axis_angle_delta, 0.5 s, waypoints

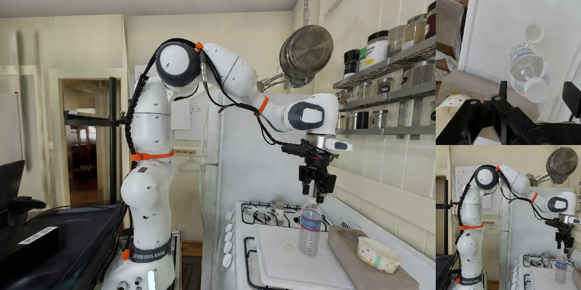R 532 -63 273, -2 0 -100, 9 100 0, 64. Camera 88 -507 482, 22 97 -8, 98 -21 5

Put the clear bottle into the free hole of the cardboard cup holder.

position: 0.4 0.3 -1.8; rotation: -0.58 -0.81 -0.09 0.9; gripper: 0.5
